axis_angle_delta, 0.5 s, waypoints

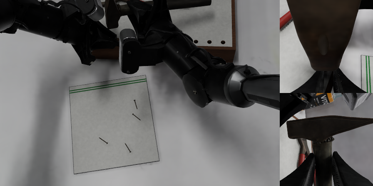R 457 94 137, 77 61 -18, 31 -12 94, 21. L 440 151 64, 21 -65 -73, -95 -32 1, 11. Camera 3 3 707, 44 11 -89, 7 -99 -9

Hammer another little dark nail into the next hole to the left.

right position: -0.2 0.4 -3.6; rotation: -0.93 -0.37 -0.05 9.1; gripper: 0.0
left position: -2.2 4.6 3.0; rotation: 0.56 0.07 0.83 4.4; gripper: 1.2
